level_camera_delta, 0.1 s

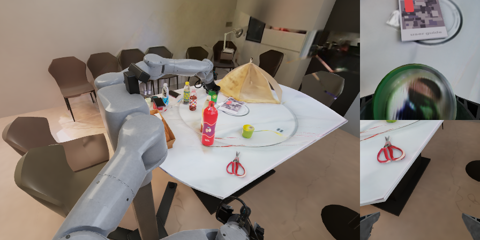R 224 626 318, 47 60 65, 80 3 -60, 82. L 239 553 1138, 37 84 40, 73 1 -68, 63. Camera 795, 0 57 82, 100 0 0

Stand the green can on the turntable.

L500502500500500500490
